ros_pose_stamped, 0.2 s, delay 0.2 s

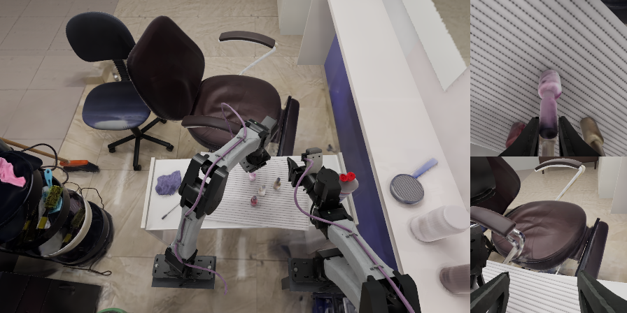R 329 -145 201, 91 29 -29, 27 -96 -13, 52. L 342 -2 95, -1 0 -100, 53 -85 0, 15. Camera -82 35 974, 47 3 -88, 3 -100 -2
right_pose: {position: {x: 0.3288, y: -0.1452, z: 0.2007}, orientation: {x: -0.799, y: -0.072, z: -0.583, w: 0.131}}
right_gripper: {position: 0.0517}
left_pose: {position: {x: 0.3417, y: -0.0017, z: 0.0953}, orientation: {x: -0.961, y: -0.278, z: 0.004, w: 0.001}}
left_gripper: {position: 0.0148}

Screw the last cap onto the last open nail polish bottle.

right_pose: {position: {x: 0.3288, y: -0.1452, z: 0.2008}, orientation: {x: -0.799, y: -0.071, z: -0.583, w: 0.132}}
right_gripper: {position: 0.0524}
left_pose: {position: {x: 0.3412, y: -0.0026, z: 0.0791}, orientation: {x: -0.961, y: -0.277, z: 0.005, w: 0.000}}
left_gripper: {position: 0.0000}
